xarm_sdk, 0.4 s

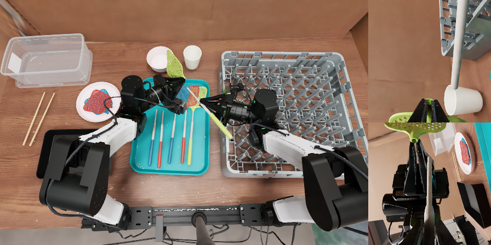R 348 -31 197, 33 94 -10, -30 0 -96, 9. L 433 38 191, 58 -80 -17, -25 2 -97, 6. Camera 70 35 793, 33 0 -94, -2 -100 -1
right.set_servo_cartesian([347.5, -31.3, 197.0, -96.2, 16.1, -21.3])
right.set_gripper_position(78)
left.set_servo_cartesian([433.1, 37.7, 191.5, -99.9, -10.8, -142.0])
left.set_gripper_position(55)

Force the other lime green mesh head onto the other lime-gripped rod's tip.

right.set_servo_cartesian([351.8, -33.6, 211.1, -95.2, 14.1, -22.2])
right.set_gripper_position(0)
left.set_servo_cartesian([427.2, 32.9, 193.5, -99.4, -11.3, -142.7])
left.set_gripper_position(0)
